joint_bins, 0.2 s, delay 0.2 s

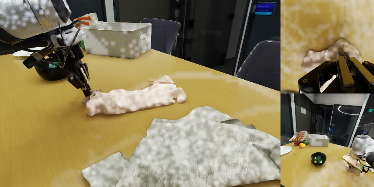R joints -12 16 35 -130 -40 141 106, 515 177 46, 15 -18 -97, 80 60 1, 9. Camera 164 -322 338, 70 54 -47, 60 -80 -3

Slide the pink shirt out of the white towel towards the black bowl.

138 134 129 136 126 124 134 0
